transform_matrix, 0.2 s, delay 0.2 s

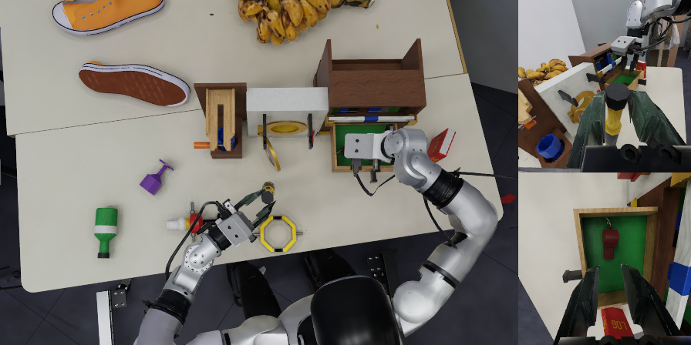R 328 -169 140, 21 18 -96, 96 -24 16, 25. L 259 75 231, 48 -88 -6, -87 -46 -19, 24. Camera 140 118 1106, 19 -4 -98, -21 -98 0
right matrix: 0.200 0.958 0.207 0.328 0.953 -0.239 0.183 -0.169 0.225 0.161 -0.961 0.140; gripper: 0.025
left matrix: -0.140 -0.866 0.479 0.259 -0.144 -0.461 -0.876 0.075 0.980 -0.192 -0.060 0.231; gripper: 0.024

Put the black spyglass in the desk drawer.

right matrix: 0.235 0.948 0.216 0.288 0.846 -0.309 0.435 -0.135 0.479 0.080 -0.874 0.141; gripper: 0.051
left matrix: 0.161 -0.907 0.389 0.276 -0.034 -0.399 -0.916 0.078 0.986 0.134 -0.095 0.217; gripper: 0.007
